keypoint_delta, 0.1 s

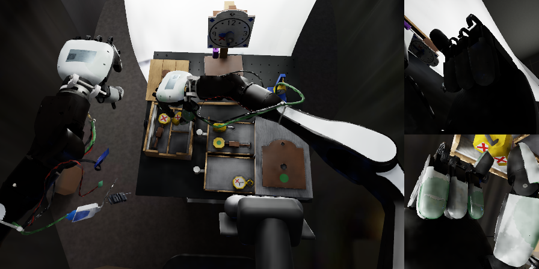R -71 717 329, -31 78 -54, 82 -6 -56, 20, tips 41 93 67, 43 51 75, 23 76 1, 39 72 -12, 53 71 -25. L -192 536 344, 57 76 32, -3 -37 93, 32, tips 33 -101 76, 36 -46 84, 15 -76 10, 30 -76 -4, 44 -76 -15. Camera 784, 0 93 36, 100 0 0

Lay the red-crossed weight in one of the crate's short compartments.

R502510499515498488483500510t500500500i500500500 L498500500499502496499498504t500499500i500500500
